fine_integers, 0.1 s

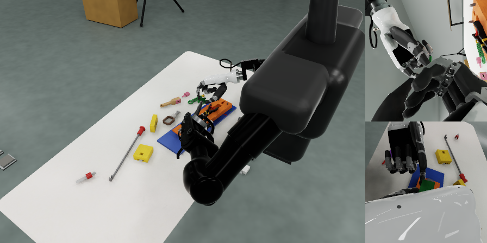R 345 -8 157, 13 77 -62, 95 8 30, 22, tips -36 124 220, -31 163 204, -40 120 158, -60 125 150, -80 130 142. L 335 20 155, 45 -87 21, 27 -9 -96, 39, tips 36 116 224, 31 172 207, 41 123 159, 61 128 151, 82 134 144. Camera -118 796 841, 43 -62 -65, -82 -57 0
34548,-842,15680,-15546,-19592,-10589,2221,-3641,12424,22018,-3080,16285,20447,-3950,11993,15850,-6009,12493,15005,-8015,13000,14214,33543,1956,15548,-2351,16889,-19815,3869,3602,11575,22448,3077,17177,20723,4091,12261,15903,6131,12766,15090,8175,13440,14439

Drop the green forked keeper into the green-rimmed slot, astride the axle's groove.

34546,-851,15668,-15547,-19591,-10593,0,-3641,12407,22024,-3080,16286,20447,-3950,11993,15850,-6009,12493,15005,-8014,12999,14211,33847,1316,15677,-2301,16928,-19819,3496,3605,11650,22431,3072,17201,20722,4091,12261,15903,6131,12766,15090,8175,13440,14439
